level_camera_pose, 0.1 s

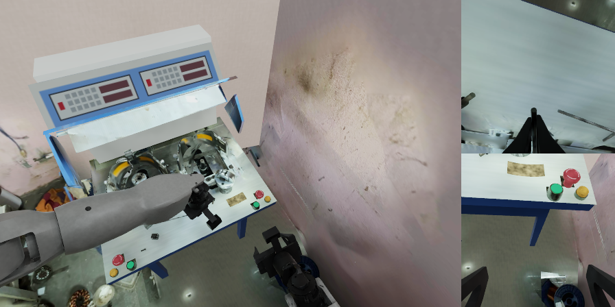R 121 745 230, -23 64 73, 90 -14 41, 89. L -123 776 358, -10 99 12, -73 1 -69, 5. Base. Camera 825, 0 78 63, 100 0 0
R530686308477564573590486541089 L469694340490599512427501431005 B500500500

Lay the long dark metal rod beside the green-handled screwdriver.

L469693341491599513428502431000
